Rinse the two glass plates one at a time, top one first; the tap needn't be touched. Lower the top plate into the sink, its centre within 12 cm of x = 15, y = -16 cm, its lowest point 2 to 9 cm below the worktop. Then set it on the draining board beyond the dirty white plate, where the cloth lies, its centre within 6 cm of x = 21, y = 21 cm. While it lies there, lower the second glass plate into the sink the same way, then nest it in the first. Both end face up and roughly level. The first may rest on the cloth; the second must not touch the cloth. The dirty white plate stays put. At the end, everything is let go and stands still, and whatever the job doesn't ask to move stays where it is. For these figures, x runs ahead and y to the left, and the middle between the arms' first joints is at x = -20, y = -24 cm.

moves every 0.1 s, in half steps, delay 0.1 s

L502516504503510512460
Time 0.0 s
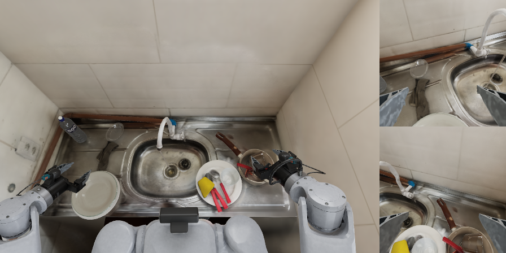C561 R569668317475559577595500531082e579657194 L398699313530557577593499464083e403683194

L502532508507520524460
L507554514508534537460
L509566519509542547469
L513574519511546551481
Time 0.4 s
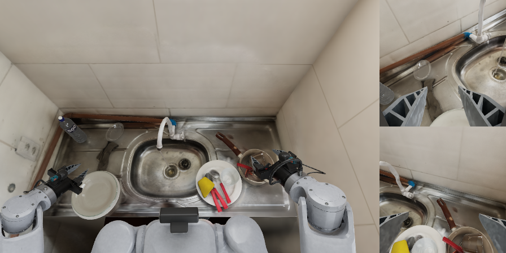C561 R569668317475559577595500531082e579657194 L397707315530559575583523449031e402683195

L513574519511546551493
L511574519511546551500
L511572519511546551500
L513574519511546551500
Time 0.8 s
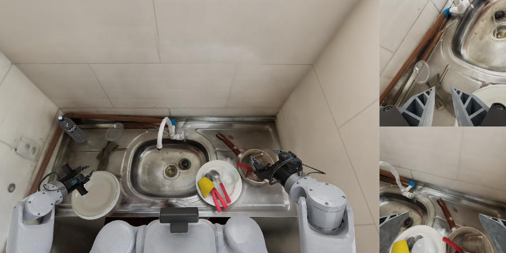C561 R569668317475559577595500531082e579657194 L398721319529564571546555431019e398683199

L513574519511546549500
L515574517509546549500
L513574517509544549500
L513574515508534537500
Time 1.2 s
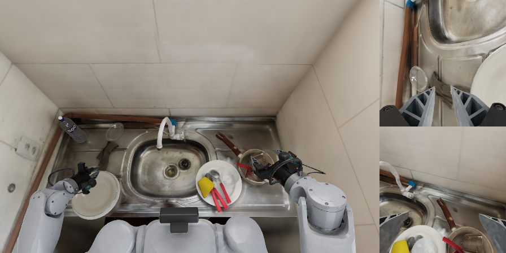C561 R569668317475559577595500531082e579657194 L398736324525569568497570429019e394683203

L511576509505524524500
L510568503501512510500
L506560498
L502536496
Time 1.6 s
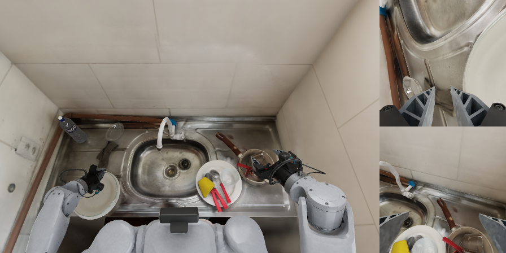C561 R569668317475559577595500531082e579657194 L400749326524570567475571434018e391684207

L502514496
hold
hold
L500504500
L500506498
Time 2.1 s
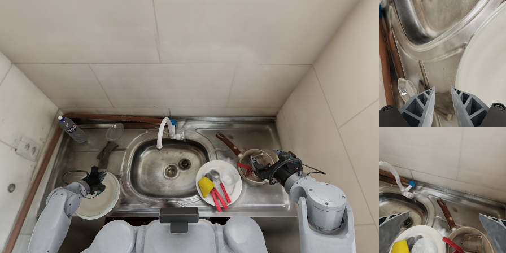C561 R569668317475559577595500531082e579657194 L400752325524571566476571434018e390684207

L498508496
L496508496
L496508496
L496508496
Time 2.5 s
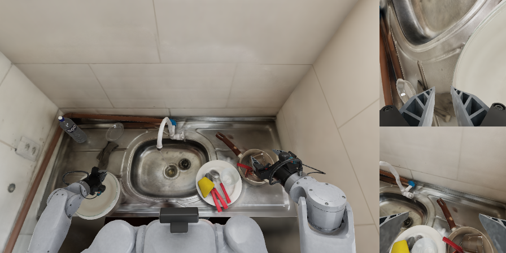C561 R569668317475559577595500531082e579657194 L400754325525571566476571434018e390684207

L498508496
L496508496
L496508496
L496508496
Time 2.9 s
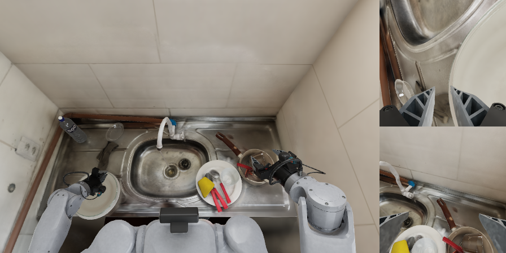C561 R569668317475559577595500531082e579657194 L400755324525571566476571434018e390684207

L496508496
L496508496
L496508496
L498508496
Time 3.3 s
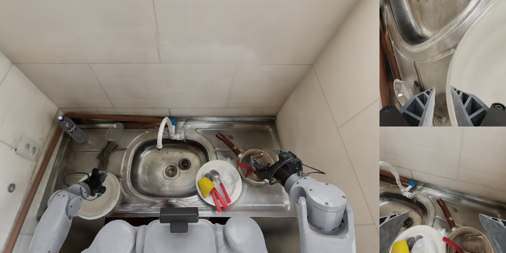C561 R569668317475559577595500531082e579657194 L400756324525570567476571434018e390684207

L498510496
L498510496
L496512494
L500500500
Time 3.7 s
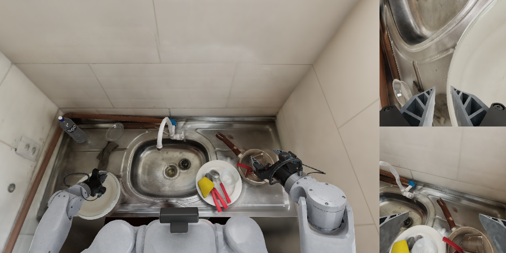C561 R569668317475559577595500531082e579657194 L400757324525570567476571434018e390684207

L500500500500500500500
hold
hold
L493482478
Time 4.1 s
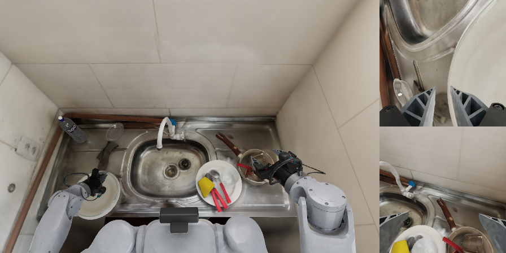C561 R569668317475559577595500531082e579657194 L400757324524570567476572434017e392683205

L487460457
L465452424504498498500
L454460395508498496500
L441474376510494495500
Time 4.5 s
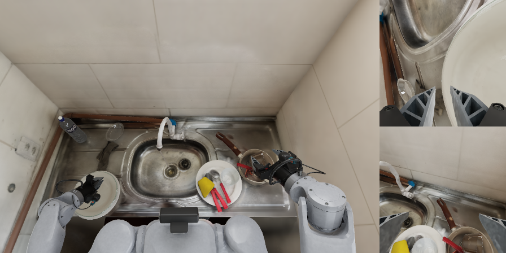C561 R569668317475559577595500531082e579657194 L397750312528568567476573436017e399682198

L440482372510494493500
L440488372510494493500
L442486374510494493500
L450496393512492493500e518408505
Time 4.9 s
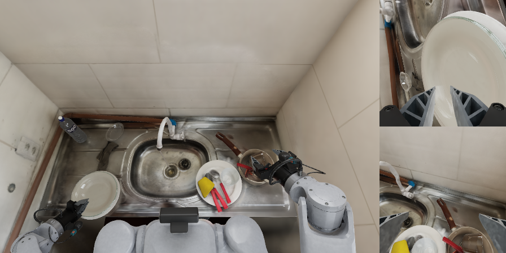C561 R569668317475559577595500531082e579657194 L385745286530560574481580444017e416680185

L460512395509496491500e497412518
L471530416511496491500e491472509
L480542441511498491500
L489528475506498494500
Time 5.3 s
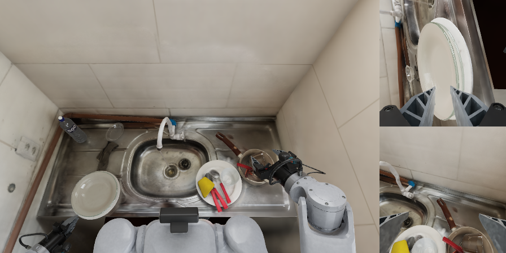C561 R569668317475559577595500531082e579657194 L380748271532553578485585449017e418672186

L496506500e496506502
Le496492504
hold
hold
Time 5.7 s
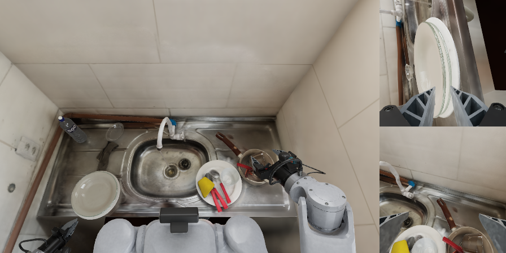C561 R569668317475559577595500531082e579657194 L379751269532551580487586451017e417675186

hold
L502504506502500500500
L503510510504500498500
L503514510506500498500e477484517
L501514510e471474522
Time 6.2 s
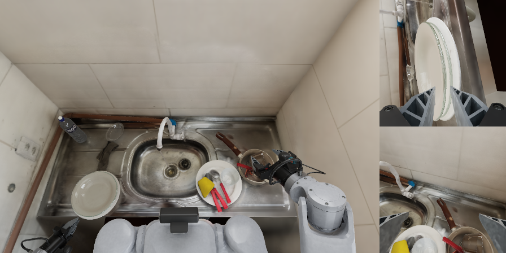C561 R569668317475559577595500531082e579657194 L380751271532548581487587453017e416676186

L507516508
L509508517
L511504519502502498500e474472524
L509502519504502498500e468468530
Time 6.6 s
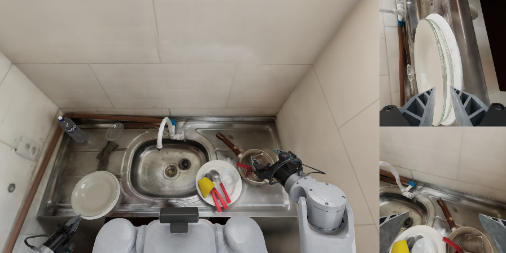C561 R569668317475559577595500531082e579657194 L381753274532547582487588454018e412672189

L511508515502502496500
L509506517506500496500
L509506519506500498500
L507504520506500498500e479488521
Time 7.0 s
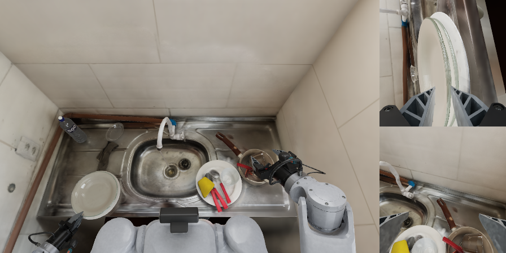C561 R569668317475559577595500531082e579657194 L382755278533544584489590457018e407670193

L505502514e481484521
L506504502
hold
hold
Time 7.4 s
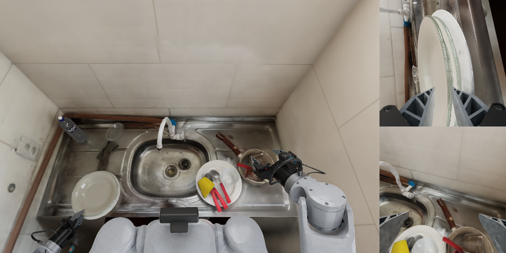C561 R569668317475559577595500531082e579657194 L383755280533542584489590459018e405669195

hold
L498498498500500500482
L498500494500500500482
L498500496500500500494
Le496492506
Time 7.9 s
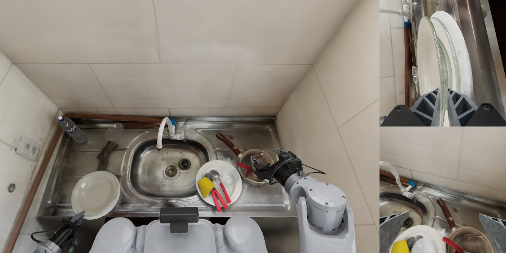C561 R569668317475559577595500531082e579657194 L383755279534542584489590459005e406667195

L498468500e506468508
L498436500
L496424502
L496432500
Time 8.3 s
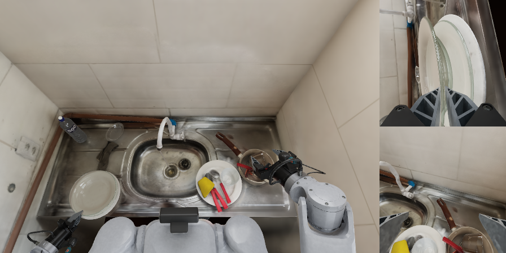C561 R569668317475559577595500531082e579657194 L383748279534543584490590458005e407663196

L498460502e509460515
L498482502e499476514
hold
L500496502
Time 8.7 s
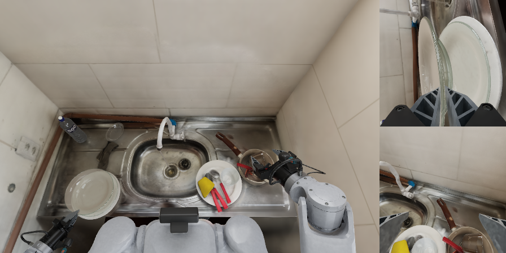C561 R569668317475559577595500531082e579657194 L383742279533543584489590458005e409657197

L500496502
L500496504
L500496502
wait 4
L519496519500508502496
L538494536498516504496
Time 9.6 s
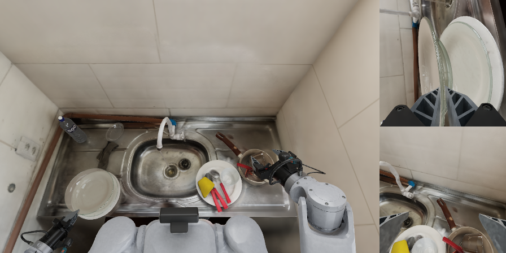C561 R569668317475559577595500531082e579657194 L383741279534543584488590458005e409656198

L566492564496526506496
L583490579494534508496e471468548
L597486588496540508496e462470558
L597492584494540508496
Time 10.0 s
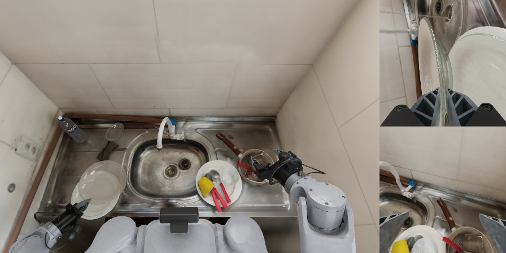C561 R569668317475559577595500531082e579657194 L396739292547547575476588459005e405653204

L599494584494538508496
L601498584494538508496
L603508580496538508496
L606516577496538508496
